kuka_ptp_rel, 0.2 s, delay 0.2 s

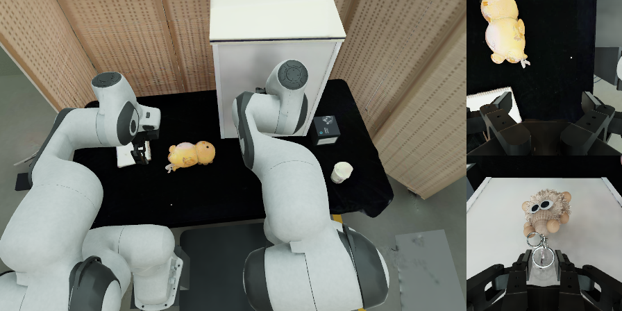R joints -21 -41 28 -152 24 148 127, 471 -204 380, 57 -3 -82, 4 100 0, 28. L joints -1 -41 -1 -154 -1 112 44, 323 240 300, -1 0 -100, -100 1 1, 85. Camera -171 -43 1100, 49 -1 -87, -6 -100 -2

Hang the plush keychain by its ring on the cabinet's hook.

R: PTP_REL {A1 -0.23, A2 0.88, A3 0.32, A4 0.12, A5 -0.03, A6 0.81, A7 -0.02}
R: GRIP(0.0)
